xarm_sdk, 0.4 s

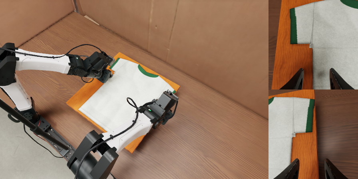R 399 -256 151, 62 14 -77, 0 -98 -18, 36. L 402 83 136, 62 0 -78, 0 -100 0, 35. Camera 21 -387 917, 42 33 -85, 61 -79 0
right.set_servo_cartesian([399.0, -255.7, 150.7, -167.0, -37.9, -8.2])
right.set_gripper_position(313)
left.set_servo_cartesian([402.2, 83.4, 136.0, -179.8, -38.5, -0.1])
left.set_gripper_position(307)

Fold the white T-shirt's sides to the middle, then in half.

right.set_servo_cartesian([400.0, -255.7, 151.3, -167.0, -38.1, -8.1])
right.set_gripper_position(315)
left.set_servo_cartesian([415.0, 82.8, 105.1, -179.6, -38.3, 0.4])
left.set_gripper_position(310)
